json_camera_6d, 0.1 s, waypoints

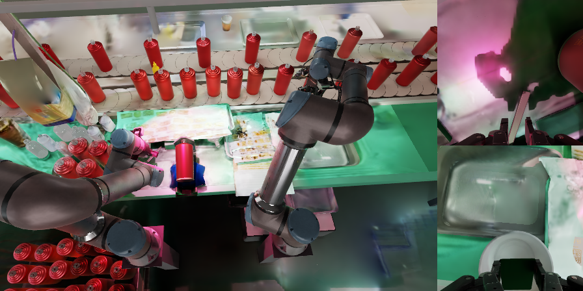R 454 -222 1201, 3 63 77, -99 14 -7, 45. L -335 40 1174, 9 22 97, -94 -31 16, 23. Camera 1072, -1 -52 -86
{"right": {"position": [0.454, -0.222, 1.201], "rotation": [0.151, 0.762, -0.630, -0.988, 0.136, -0.073], "gripper": 0.045}, "left": {"position": [-0.335, 0.040, 1.174], "rotation": [-0.336, 0.925, -0.175, -0.937, -0.311, 0.155], "gripper": 0.023}}

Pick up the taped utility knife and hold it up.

{"right": {"position": [0.454, -0.222, 1.201], "rotation": [0.151, 0.762, -0.630, -0.988, 0.135, -0.074], "gripper": 0.005}, "left": {"position": [-0.341, 0.040, 1.173], "rotation": [-0.420, 0.886, -0.195, -0.898, -0.376, 0.229], "gripper": 0.023}}
